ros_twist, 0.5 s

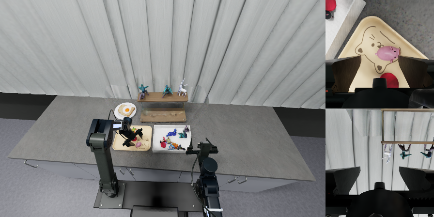R 244 -236 276, 100 3 -6, -3 100 -1, 84. L 322 163 70, 1 -35 -94, -60 75 -29, 64. Camera -107 -34 987, 63 2 -77, 2 -100 0

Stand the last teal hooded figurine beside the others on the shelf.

right_twist: {linear: {x: 0.000, y: 0.000, z: 0.000}, angular: {x: 0.00, y: 0.00, z: 0.00}}
right_gripper: {position: 0.084}
left_twist: {linear: {x: 0.024, y: -0.108, z: 0.018}, angular: {x: -0.09, y: -0.47, z: -0.53}}
left_gripper: {position: 0.057}
